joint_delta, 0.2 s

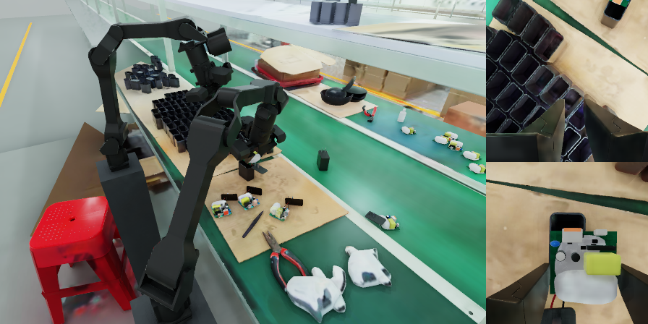R joints 33 130 116 -69 -16 -65, 370 -8 85, -5 30 -95, 99 16 0, 43. L joints -24 96 97 -74 1 31, 329 153 212, 26 -13 -96, -81 -57 -14, 14. Camera -23 -642 568, 41 72 -56, 87 -50 -1

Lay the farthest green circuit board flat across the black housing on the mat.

R507496492505501508457 L500500500500500500501
